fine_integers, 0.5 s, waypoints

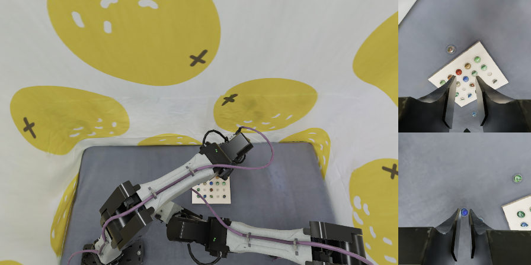R 89 75 52, 28 54 -80, 89 -46 0, 12. L 259 -67 82, 27 -23 -93, -65 -76 0, 29. Camera 66 26 851, 41 -3 -91, -5 -100 1
8923,7485,5153,-23028,-14075,-7755,1235,25854,-6676,8170,27844,-10318,5098,2948

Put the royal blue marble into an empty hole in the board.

14463,-581,7573,-21051,-16084,-7713,0,29904,-6656,3642,26930,-13065,3958,2992
